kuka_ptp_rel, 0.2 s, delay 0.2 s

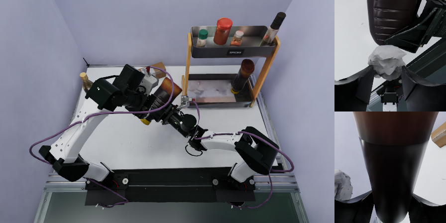R joints 54 90 40 54 8 56, 276 78 223, 71 70 7, 44 -36 -83, 55. L joints -40 83 105 -79 1 1, 231 119 305, 45 -36 -82, -64 -77 -1, 49. Camera -161 19 949, 51 0 -86, 0 -100 0

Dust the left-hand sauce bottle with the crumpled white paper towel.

R: PTP_REL {A1 -1.53, A2 -0.83, A3 0.74, A4 -1.65, A5 -0.98, A6 -11.84}
R: GRIP(14.8)
L: PTP_REL {A1 0.40, A2 -1.22, A3 0.93, A4 -1.47, A5 0.29, A6 0.43}
L: GRIP(6.0)
